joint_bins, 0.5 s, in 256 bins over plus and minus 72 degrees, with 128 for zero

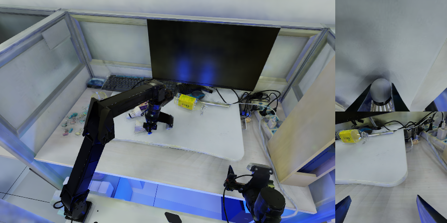R joints 4 4 1 -15 -7 9, 227 -268 51, 93 16 -33, 11 -98 -18, 88. L joints -29 131 117 -83 -11 52, 374 134 20, -5 22 -97, -99 -16 1, 25. Camera -93 -57 686, 65 14 -74, 20 -98 -1

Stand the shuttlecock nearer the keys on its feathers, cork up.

128 128 128 128 128 128 255 132 110 120 137 139 127 68
